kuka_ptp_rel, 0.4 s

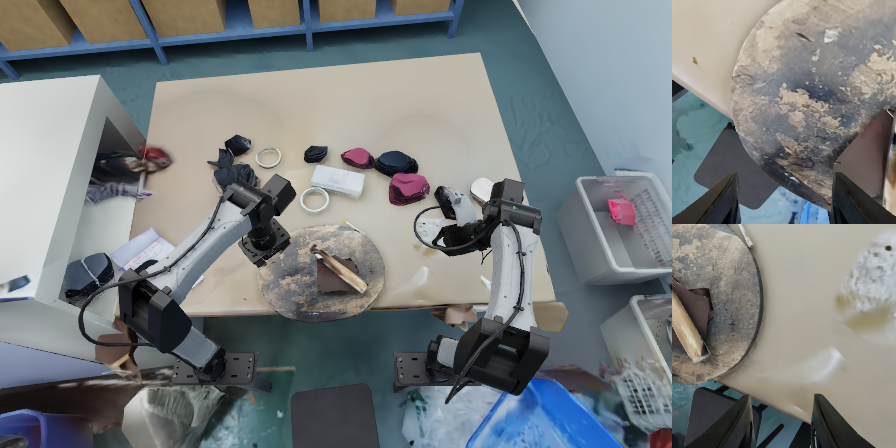R joints -18 77 72 -75 -29 -33, 261 -283 206, 29 41 -86, 34 -89 -31, 30. L joints -32 93 86 -84 0 -74, 238 131 181, -2 2 -100, 66 -75 -2, 45. Camera -107 -44 977, 48 2 -88, 0 -100 -2

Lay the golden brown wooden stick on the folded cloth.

R: GRIP(30.1)
L: PTP_REL {A1 -0.04, A2 -0.11, A3 0.17, A4 -0.21, A5 0.00, A6 -0.02}
L: GRIP(46.2)
